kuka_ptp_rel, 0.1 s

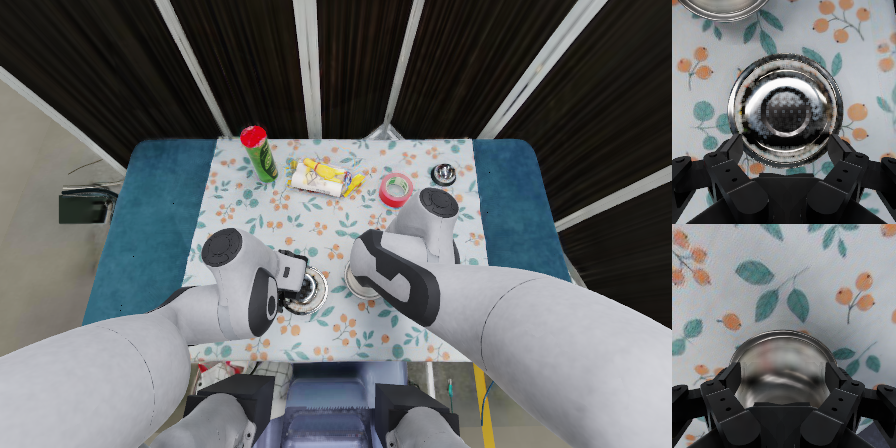R joints 11 6 3 -148 18 147 4, 405 -129 82, -13 15 -98, -78 -63 1, 80. L joints -24 -3 2 -162 -34 159 61, 337 104 80, -3 -20 -98, -99 12 0, 82. Camera 231 -9 846, 35 1 -94, 6 -100 2

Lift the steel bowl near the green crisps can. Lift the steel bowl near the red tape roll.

R: PTP_REL {A1 0.02, A2 0.86, A3 0.06, A4 0.09, A5 0.40, A6 0.79, A7 -0.41}
R: GRIP(69.1)
L: PTP_REL {A1 -0.21, A2 0.89, A3 -0.08, A4 0.15, A5 -1.67, A6 0.65, A7 1.44}
L: GRIP(68.8)
